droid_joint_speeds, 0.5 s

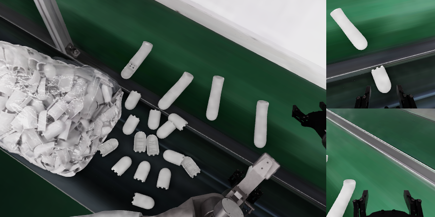R joints -6 32 19 -100 16 43 23, 502 -433 99, 82 7 -57, 9 -100 0, 70. L joints -36 -7 83 -88 -75 44 58, 311 -251 47, 44 -49 -75, -74 -67 0, 51. Camera 100 -5 1086, 39 -2 -92, -4 -100 0

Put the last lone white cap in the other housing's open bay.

[0.00, 0.00, 0.00, 0.00, 0.00, 0.00, 0.00, 0.00, -0.02, -0.04, 0.06, 0.17, 0.08, -0.09, -0.14, 0.25]
